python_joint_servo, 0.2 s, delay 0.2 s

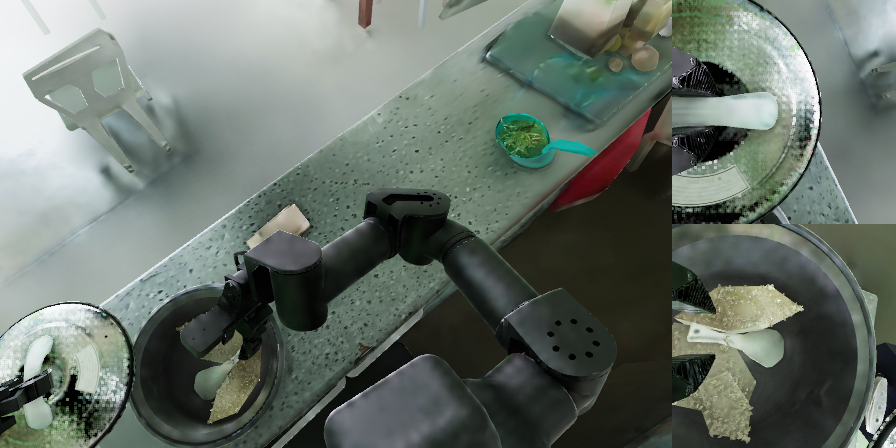R joints -68 -10 69 -115 -10 81 64, 330 148 166, -12 45 -89, 97 26 0, 37. L joints -123 78 -97 -99 85 87 -14, 451 437 278, 35 -14 -93, -38 -92 0, 24. Camera 153 28 1010, 30 -21 -93, -58 -82 0
right.servo_j([-1.183, -0.176, 1.210, -2.015, -0.176, 1.417, 1.122])
right.gripper.move(0.037)
left.servo_j([-2.146, 1.362, -1.697, -1.726, 1.483, 1.518, -0.239])
left.gripper.move(0.024)

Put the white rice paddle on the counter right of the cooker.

right.servo_j([-1.279, -0.100, 1.364, -1.920, -0.231, 1.441, 1.060])
left.gripper.move(0.000)
